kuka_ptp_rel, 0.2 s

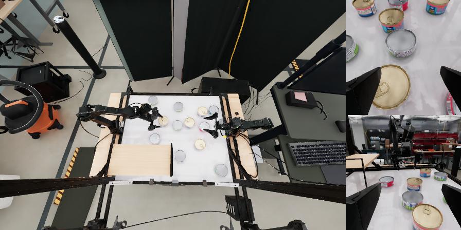R joints 9 2 0 1 15 1, 10 -218 181, 11 99 -1, 99 -11 -1, 80. L joints 14 76 37 -2 14 15, 47 100 114, -5 -77 -64, -99 10 -4, 74. Camera -305 -3 1023, 41 1 -91, 2 -100 -1

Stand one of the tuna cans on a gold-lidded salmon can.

L: PTP_REL {A1 -1.44, A2 21.79, A3 25.98, A4 -21.19, A5 -2.66, A6 5.86}
L: GRIP(73.3)
